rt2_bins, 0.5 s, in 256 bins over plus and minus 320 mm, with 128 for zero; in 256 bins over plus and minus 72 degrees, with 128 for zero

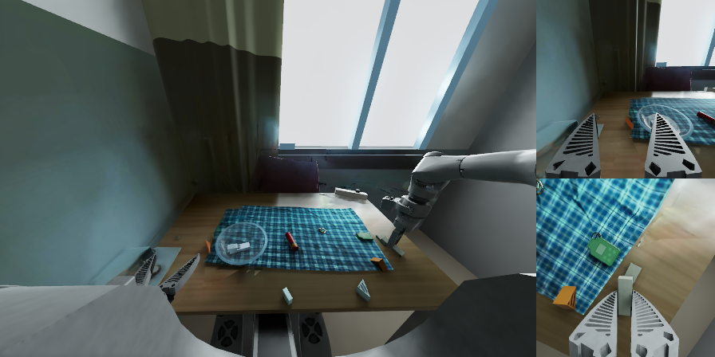R 208 -544 26, 0 0 -100, 49 -87 0, 28. L 58 291 165, 97 0 -24, 0 -100 0, 118. Base. Camera -243 25 586, 89 -3 -45, -3 -100 1

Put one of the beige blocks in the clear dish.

0 128 130 129 129 128 129 208 128 128 128 128 128 128 3 128 128 128
